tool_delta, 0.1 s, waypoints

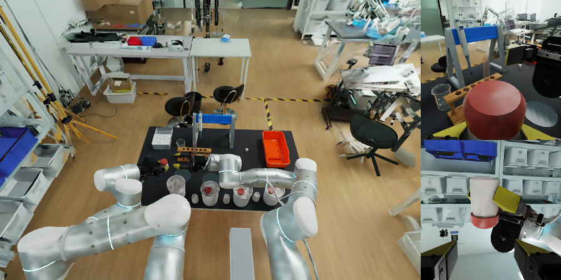R -198 999 735, -98 -17 -6, 6 0 -100, 60. L -269 1044 730, 64 50 59, 68 0 -73, 41. Camera 1269, 0 75 67, 100 0 0

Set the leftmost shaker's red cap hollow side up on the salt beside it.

R507499520500500500499 L500500500499500500484
